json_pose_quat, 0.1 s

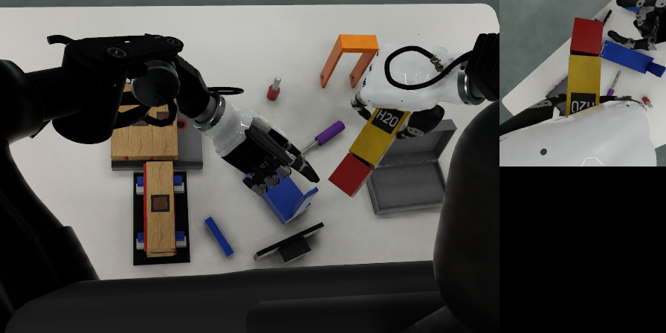R 309 -102 311, -16 -7 -99, 60 79 -15, 39, tips -36 115 223, -30 170 204, -40 120 159, -60 125 150, -80 130 142. L 254 -12 260, -53 -84 13, 34 -35 -87, 55, tips 36 109 226, 29 180 206, 41 123 159, 61 128 151, 82 134 144. Camera 5 181 879, 39 -16 -91, -6 -99 14
{"right": {"position": [0.309, -0.102, 0.311], "rotation": [0.063, -0.321, -0.943, 0.059], "gripper": 0.039, "thumb": [-0.036, 0.115, 0.223], "index": [-0.030, 0.170, 0.204], "middle": [-0.040, 0.120, 0.159], "ring": [-0.060, 0.125, 0.150], "little": [-0.080, 0.130, 0.142]}, "left": {"position": [0.254, -0.012, 0.260], "rotation": [0.025, -0.331, -0.571, 0.751], "gripper": 0.055, "thumb": [0.036, 0.109, 0.226], "index": [0.029, 0.180, 0.206], "middle": [0.041, 0.123, 0.159], "ring": [0.061, 0.128, 0.151], "little": [0.082, 0.134, 0.144]}}

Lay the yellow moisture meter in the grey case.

{"right": {"position": [0.308, -0.112, 0.311], "rotation": [0.065, -0.321, -0.943, 0.060], "gripper": 0.000}, "left": {"position": [0.253, -0.011, 0.259], "rotation": [0.026, -0.328, -0.572, 0.751], "gripper": 0.061, "index": [0.029, 0.179, 0.206]}}
